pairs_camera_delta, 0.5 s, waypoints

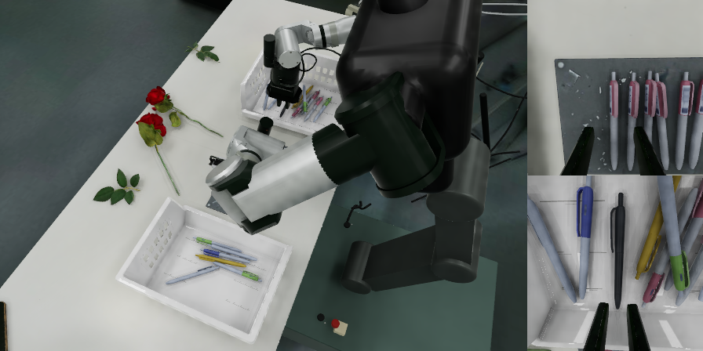R 68 -246 1307, 0 55 83, 93 31 -21, 18. L -59 41 1131, -19 48 86, 38 -77 51, 44. Camera 1007, 0 -55 -84

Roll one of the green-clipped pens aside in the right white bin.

R: position x=+79 y=-37 z=+25 rotation rx=+19.9 ry=-7.5 rz=-19.0 grip=-1 | L: position x=+0 y=+0 z=+0 grip=+2
